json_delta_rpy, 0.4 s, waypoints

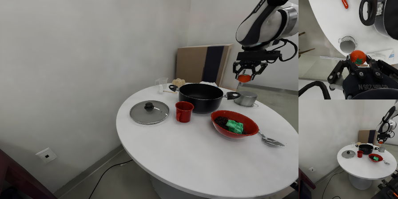R 567 -369 158, 8 -21 -98, 89 46 -3, 56. Camera 245 356 370, 82 -32 -47, -40 -92 -7

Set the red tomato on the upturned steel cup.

{"arm": {"position": {"x": -32.2, "y": -24.2, "z": -25.0}, "rotation": {"roll": 1.2, "pitch": -0.6, "yaw": 1.0}, "grip": 0.18}}
